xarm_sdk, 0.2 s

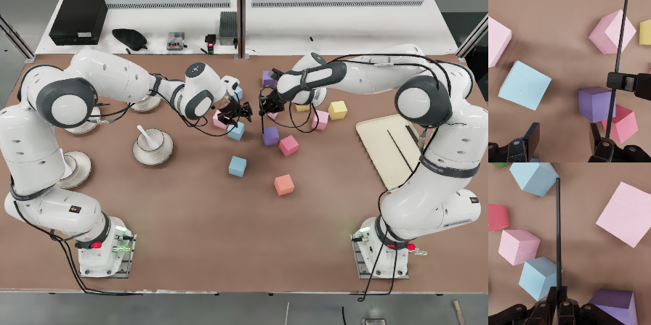R 506 -87 127, -1 51 -86, 1 -86 -51, 6. L 443 -3 147, 5 -43 -90, 12 -89 44, 57. Camera -242 -7 1119, 45 0 -89, 0 -100 0
right.set_servo_cartesian([506.4, -87.5, 126.6, -149.3, 0.0, 0.8])
right.set_gripper_position(54)
left.set_servo_cartesian([442.5, -3.1, 147.1, 154.1, 0.2, 7.5])
left.set_gripper_position(568)

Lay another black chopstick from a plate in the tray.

right.set_servo_cartesian([496.0, -121.2, 128.7, -151.7, 0.2, 2.3])
right.set_gripper_position(0)
left.set_servo_cartesian([441.1, 40.3, 151.3, 156.3, -0.1, 12.9])
left.set_gripper_position(572)
